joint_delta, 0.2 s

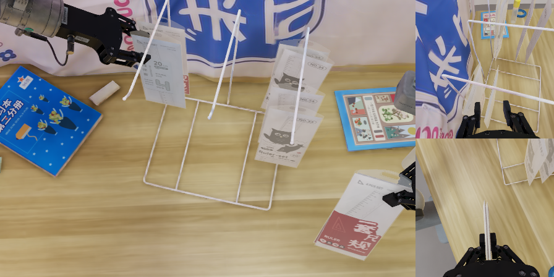R joints 123 74 -124 -109 57 44 65, 331 -200 278, -9 53 -84, 92 -27 -27, 7. L joints -93 34 118 -43 -75 -7 -71, 570 170 251, 11 -78 -61, -99 -13 -1, 35. Camera 139 42 884, 40 2 -92, 4 -100 0

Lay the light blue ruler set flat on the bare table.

R500500500500500500500493 L503498501493501502508497
